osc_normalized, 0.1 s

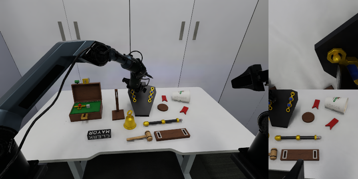R 97 -292 368, 78 9 -62, 11 -99 0, 100. L 486 2 128, 52 9 -85, -39 -86 -33, 26. Camera -175 34 505, 87 -5 -48, -6 -100 0

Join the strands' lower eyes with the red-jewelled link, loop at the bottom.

[0.000, 0.000, 0.000, 0.000, 0.000, 0.000, -1.00, -0.026, -0.001, 0.032, 0.000, 0.000, 0.000, 0.47]
